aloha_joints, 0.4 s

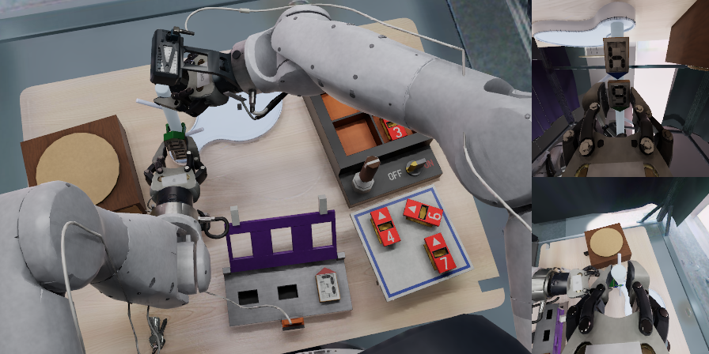R joints 18 -87 -56 -61 23 -37 -7, 554 112 243, 18 85 -49, 98 -20 1, 22. L joints -8 -90 69 -100 94 -19 -68, 520 112 113, 92 -12 -38, 12 99 0, 36. Camera 128 39 1029, 32 -7 -95, -21 -98 0
[-0.148, -1.578, 1.207, -1.751, 1.645, -0.326, -1.184, 0.29, 0.306, -1.525, -0.986, -1.063, 0.395, -0.639, -0.127, 0.17]

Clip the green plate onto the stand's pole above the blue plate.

[-0.148, -1.582, 1.208, -1.718, 1.652, -0.322, -1.154, 0.00, 0.304, -1.528, -0.987, -1.064, 0.395, -0.645, -0.121, 0.00]
